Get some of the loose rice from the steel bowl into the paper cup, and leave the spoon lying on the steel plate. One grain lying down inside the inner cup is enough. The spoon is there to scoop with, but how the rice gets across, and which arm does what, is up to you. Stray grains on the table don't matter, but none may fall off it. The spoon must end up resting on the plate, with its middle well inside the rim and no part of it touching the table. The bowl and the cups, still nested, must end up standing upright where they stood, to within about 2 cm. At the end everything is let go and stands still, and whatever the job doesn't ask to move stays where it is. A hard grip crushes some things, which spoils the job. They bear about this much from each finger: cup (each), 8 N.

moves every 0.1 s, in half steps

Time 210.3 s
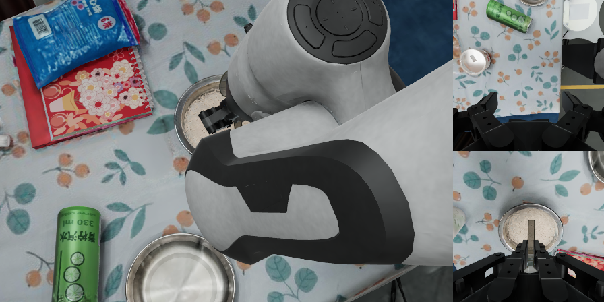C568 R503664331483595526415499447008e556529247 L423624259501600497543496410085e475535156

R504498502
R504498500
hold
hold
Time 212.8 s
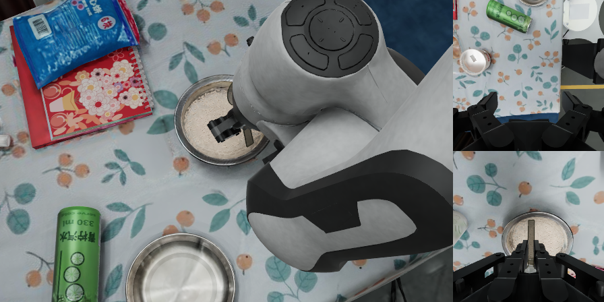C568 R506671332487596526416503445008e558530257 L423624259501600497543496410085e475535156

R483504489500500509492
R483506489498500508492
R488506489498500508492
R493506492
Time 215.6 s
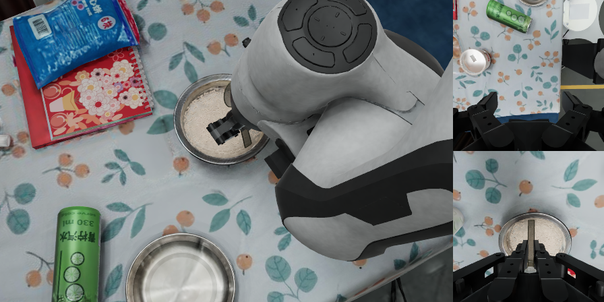C568 R505672332486596524420503440008e562530263 L423624259501600497543496410085e475535156

R487510498493500501492
R488510496493500501492
R491510495495500502492
R492508494
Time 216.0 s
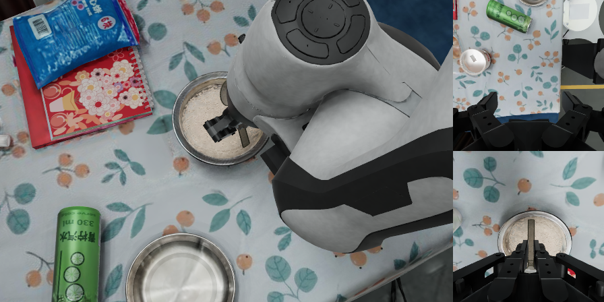C568 R504672333486596523420502440008e562531265 L423624259501600497543496410085e475535156

R495508493
R495506493
R495504493
R494504495
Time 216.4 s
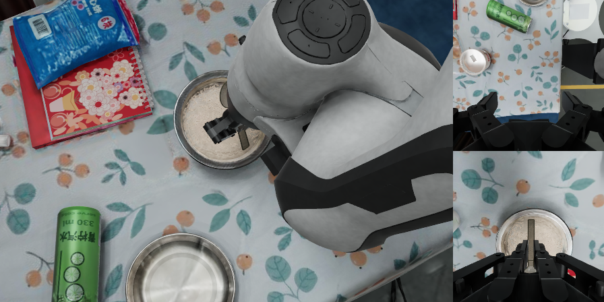C568 R504673332485597522420501440008e563531266 L423624259501600497543496410085e475535156

R496502495
hold
hold
R500496504
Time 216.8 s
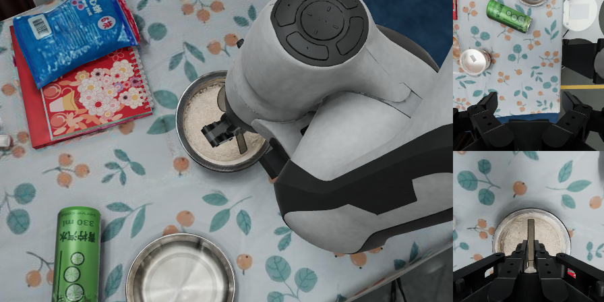C568 R503674331485597521420501440008e563531267 L423624259501600497543496410085e475535156

R502496505
R502496505
R503496504
R503496504
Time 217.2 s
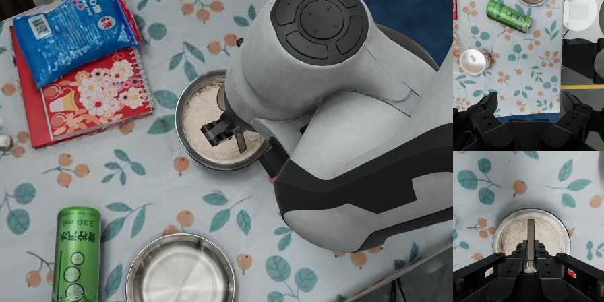C568 R503674331485597521420501440008e563531267 L423624259501600497543496410085e475535156

R503498504
R504498502
R504498502
hold
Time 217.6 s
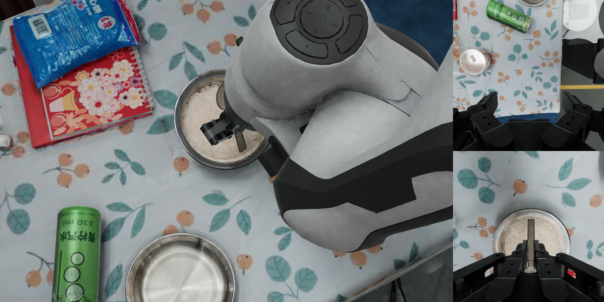C568 R503673332485597521420501440008e563531267 L423624259501600497543496410085e475535156

hold
R504500500
R504498500
R504496502
R504496502
R504494502
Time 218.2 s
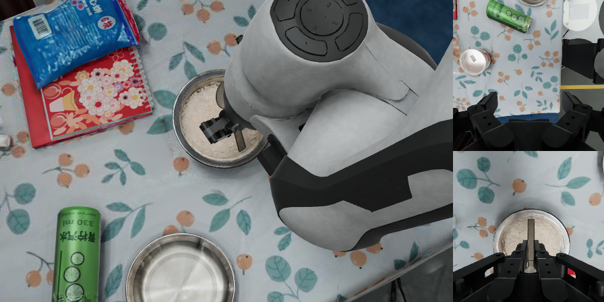C568 R503673332485597521419500441008e563531266 L423624259501600497543496410085e475535156

R504496500
R504498500
R507500499
R507500499e489498486
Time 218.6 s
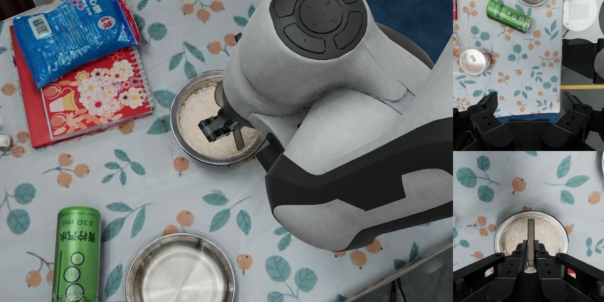C568 R502673332484597521420500441008e563531266 L423624259501600497543496410085e475535156

R507500499e489498486
R506500496
R506500496
R507502495
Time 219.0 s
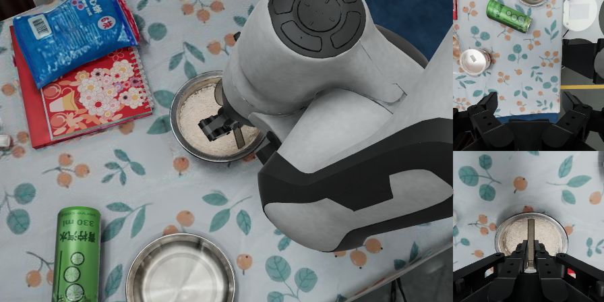C568 R502672332485597521420501440008e562531265 L423624259501600497543496410085e475535156

R506502496
R505502496
hold
hold
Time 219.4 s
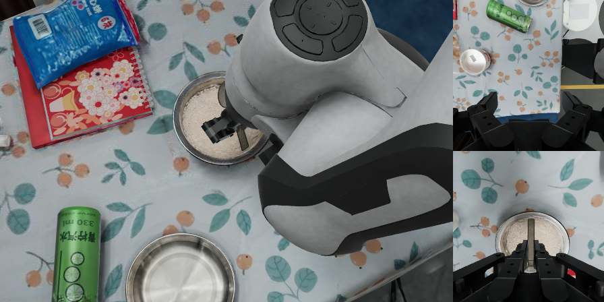C568 R503673332486597521420502440008e561531264 L423624259501600497543496410085e475535156

hold
hold
hold
hold
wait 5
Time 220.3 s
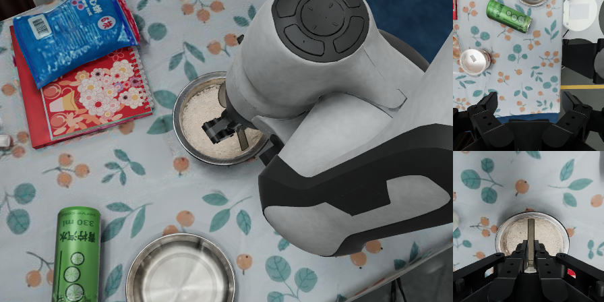C568 R503673332485597522420501440008e561531264 L423624259501600497543496410085e475535156

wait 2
R496502503
R495502506
R491502509
R489502512
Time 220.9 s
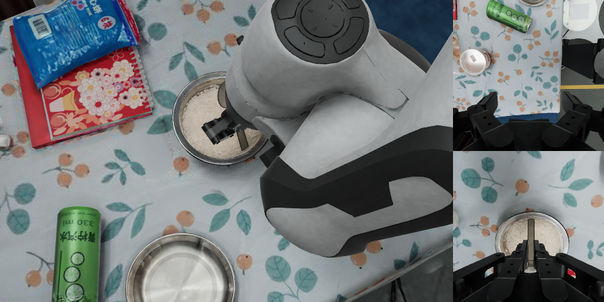C568 R503673332485596522421502439008e561531264 L423624259501600497543496410085e475535156

R485502517
R481504524
R474504529
R472504533e501512541
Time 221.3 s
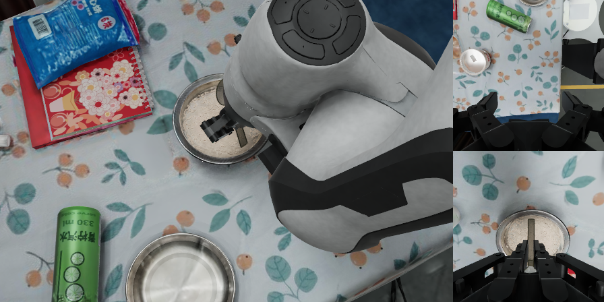C568 R503672333485596523421503439008e562531265 L423624259501600497543496410085e475535156

R471506535e498514544
R471508535
R471510530
R475510532494502499492
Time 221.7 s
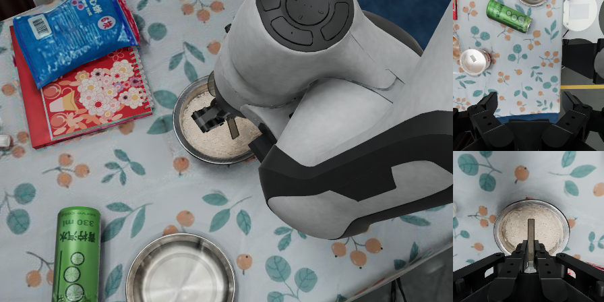C568 R500672336485596523421502439008e561532267 L423624259501600497543496410085e475535156

R478510529494502499492
R480510530e489512535
R480510530e488514532
R481510528
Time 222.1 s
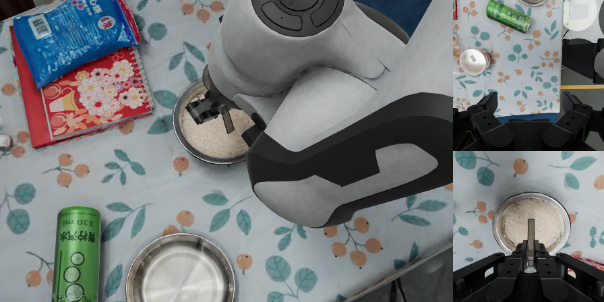C568 R498672338485596522420501440008e560532269 L423624259501600497543496410085e475535156

R482510522
R487512520
R492512520
R493512519
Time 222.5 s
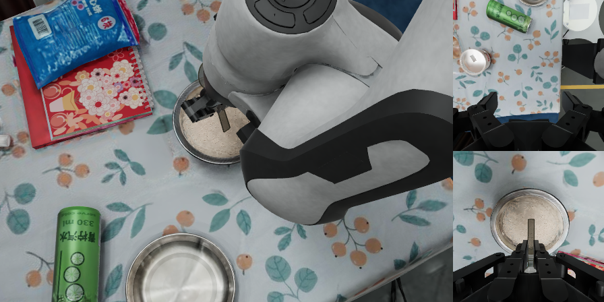C568 R497672338485596522420501439008e560533269 L423624259501600497543496410085e475535156

R493512519
R493510519
R492510516
R494508512
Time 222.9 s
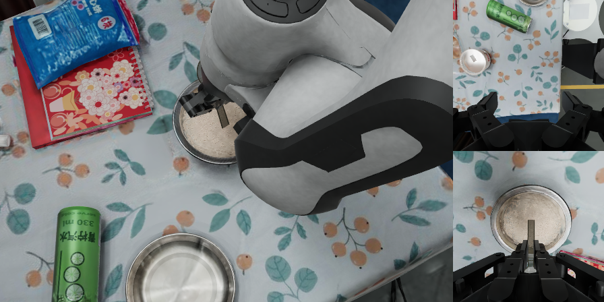C568 R497673340485597521420501440008e560533271 L423624259501600497543496410085e475535156

R497506505
hold
R502504496
R503502495
R503502495
R503502495
R503502495
R503502495
R503502495
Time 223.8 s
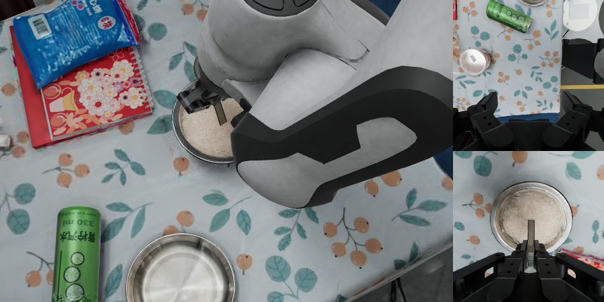C568 R496673341485597521420501440008e560534273 L423624259501600497543496410085e475535156

R503502495
R503502495
R505492494
R506484492
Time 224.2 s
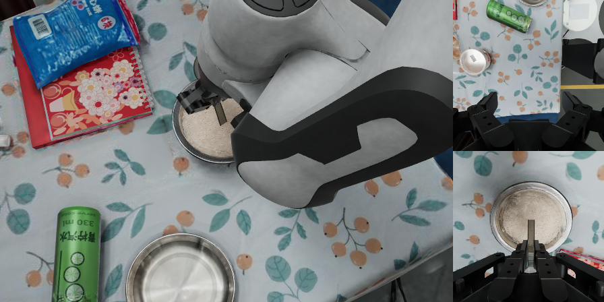C568 R496673341485597521421501439008e560534272 L423624259501600497543496410085e475535156

R516480481502498501492
R524478474
R528478476
R532478476506500501492
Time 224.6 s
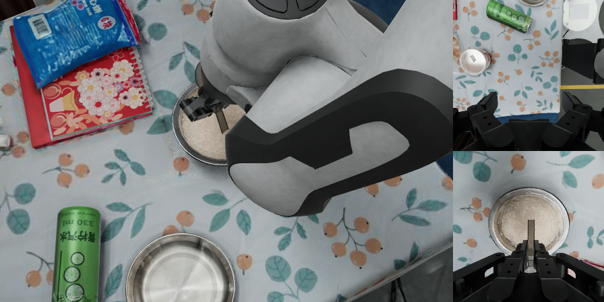C568 R497673339485597519422500437008e560533271 L423624259501600497543496410085e475535156

R532476481508500502492
R532476485508500502492
R531476489510500503492
R528476494510500503492
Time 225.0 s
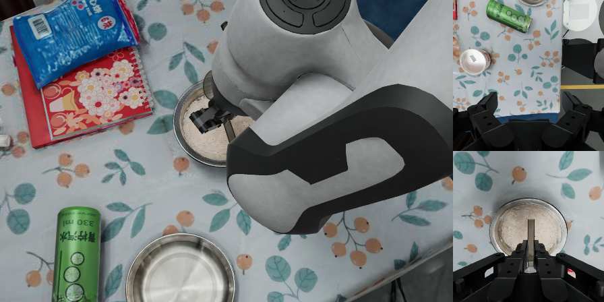C568 R499673335483597519424499436008e560532267 L423624259501600497543496410085e475535156

R524480497510502503492
R524484497509502500492
R522486500509504500492
R520486501507504499492
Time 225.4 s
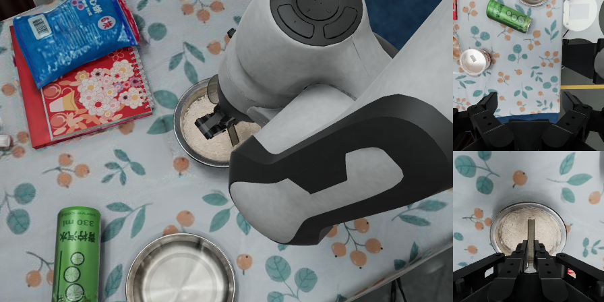C568 R500673333483597519424499435008e560531266 L423624259501600497543496410085e475535156

R519486503506504501492
R519486503506506501492
R519486503506506501492
R519486503504504500492
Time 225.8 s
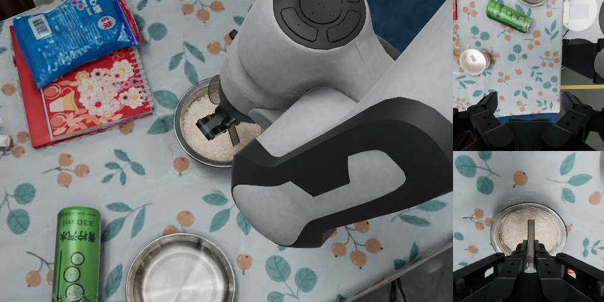C568 R501673333482596520424499435008e560531265 L423624259501600497543496410085e475535156

R518486505505504498492
R511486505
R504488506
R495490506
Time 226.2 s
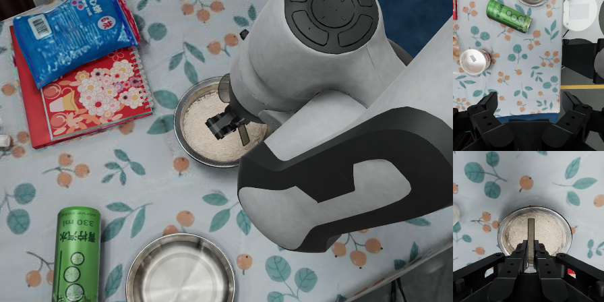C568 R504672334484596522423501436008e560531262 L423624259501600497543496410085e475535156

R492494503
R493498501
R493502501
R495502502
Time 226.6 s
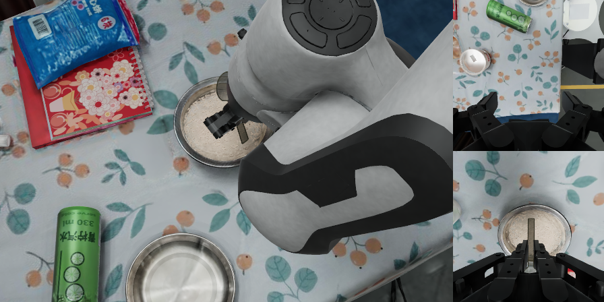C568 R503671333484596523423502436008e560530262 L423624259501600497543496410085e475535156

R496502503
R498502504
R498502504
R498502504
R498502504
R498502504
R498502504
R498502504
R498502504
R496502503
R497502501
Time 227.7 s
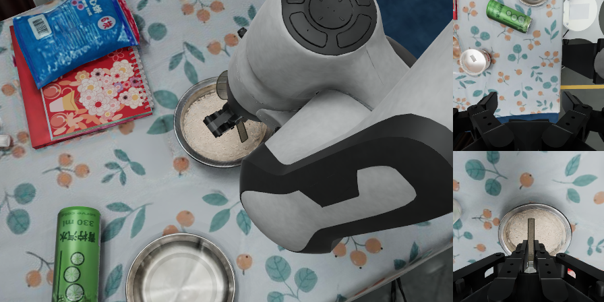C568 R503671334484596523423502436008e560530262 L423624259501600497543496410085e475535156

R496504500
R498504499
hold
hold
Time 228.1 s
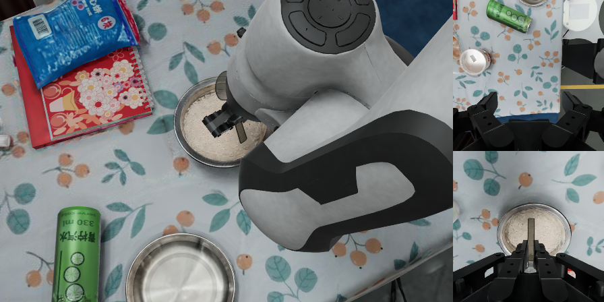C568 R503671334483596523423502436008e560530262 L423624259501600497543496410085e475535156

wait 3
R499500497500502500492
R499500493
R498502490498506499492
R497502487498508499492
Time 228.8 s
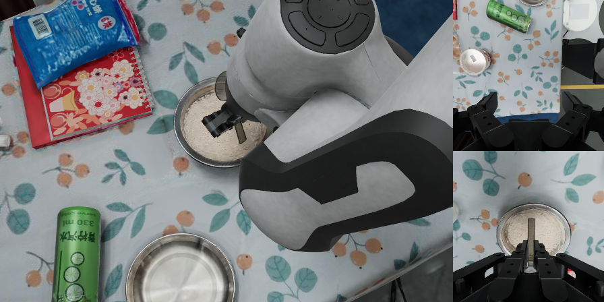C568 R502671334483596522422501437008e560531263 L423624259501600497543496410085e475535156

R498502486498508499492
R499504484498508499492
R500504482497508496492
R499504479497510496492
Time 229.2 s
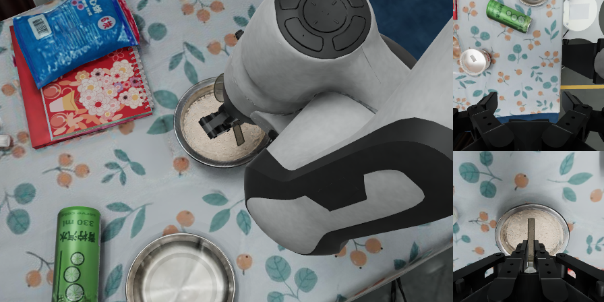C568 R502672333484596523421501439008e560531263 L423624259501600497543496410085e475535156

R500504482497508496492
R501504485
R502502487
R504502488
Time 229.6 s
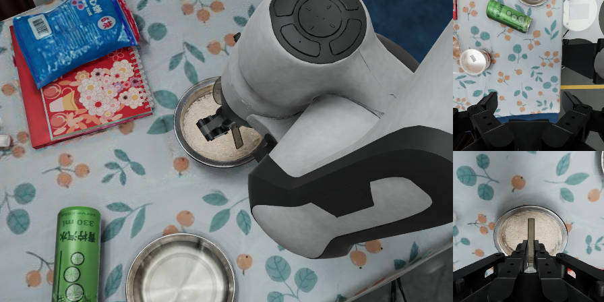C568 R502672332484596523419501441008e560531263 L423624259501600497543496410085e475535156

R504502488
R504502488
R503500490
R501500494
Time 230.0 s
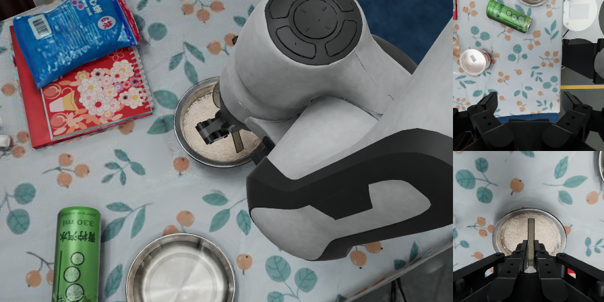C568 R502672331485596522419501442008e560531263 L423624259501600497543496410085e475535156

R504498497
R504496500
R504496500
R504496500
R504496500
R504496500
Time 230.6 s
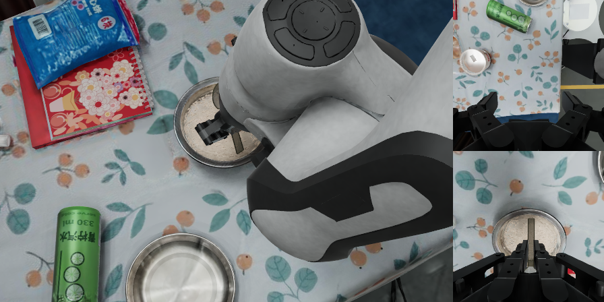C568 R502672331486597522419501442008e560531263 L423624259501600497543496410085e475535156

R503498499
hold
hold
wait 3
R498502499502498501492
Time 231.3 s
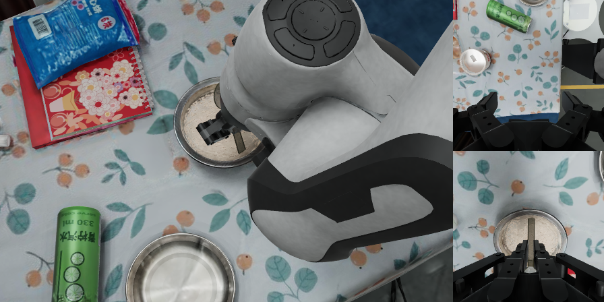C568 R502672331486597522419502442008e560530262 L423624259501600497543496410085e475535156

R498504499
R497506501
R499506502499498502492
R496508503
